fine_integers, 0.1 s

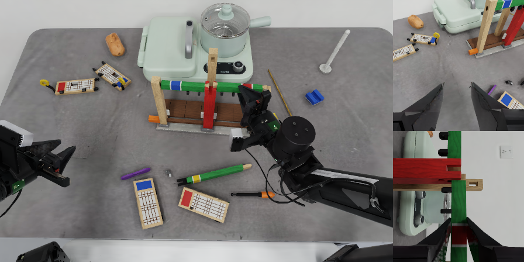R 390 -104 197, 90 44 -3, 3 0 100, 20. L 235 285 202, 75 -33 -57, -41 -91 0, 32. Camera -2 -1 702, 49 1 -87, 1 -100 0
39036,-10374,19725,9860,15568,15210,1957,23540,28523,20168,25666,-5468,13441,3239

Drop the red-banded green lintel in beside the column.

39038,-10270,20183,9695,15349,15348,711,23539,28524,20167,25664,-5471,13441,3336
